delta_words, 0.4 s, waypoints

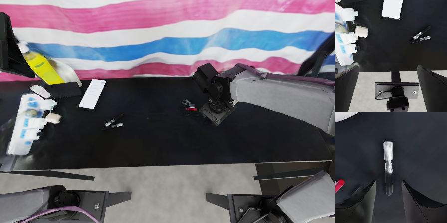R 162 530 240, 25 95 19, 65 -2 -76, 38. L -354 245 228, 0 88 48, 100 -1 1, 87. Camera 551, -1 89 46, 100 1 0

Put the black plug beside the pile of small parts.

R left 4 up 48 away 9 tipaway 4 ccw 4 tipleft 2 open 1
